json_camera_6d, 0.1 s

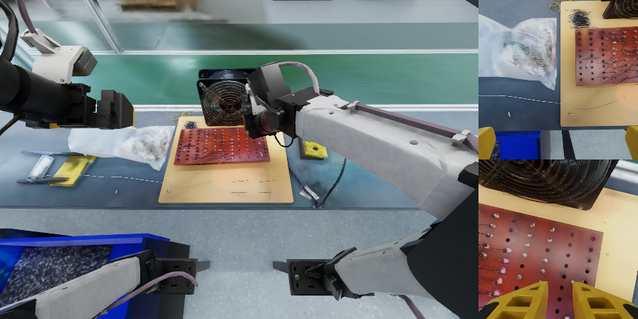R 53 -103 527, -16 -9 98, 96 -25 13, 17. L -270 -80 332, 1 4 100, 100 0 -1, 94. Camera 550, -1 -50 -87
{"right": {"position": [0.053, -0.103, 0.527], "rotation": [-0.231, -0.965, -0.122, 0.960, -0.246, 0.130], "gripper": 0.017}, "left": {"position": [-0.270, -0.080, 0.332], "rotation": [-0.001, -0.999, 0.036, 1.000, -0.002, -0.015], "gripper": 0.094}}

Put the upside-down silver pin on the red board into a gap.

{"right": {"position": [0.045, -0.110, 0.540], "rotation": [-0.271, -0.958, 0.098, 0.953, -0.253, 0.164], "gripper": 0.018}, "left": {"position": [-0.270, -0.080, 0.332], "rotation": [-0.001, -0.999, 0.035, 1.000, -0.001, -0.015], "gripper": 0.094}}
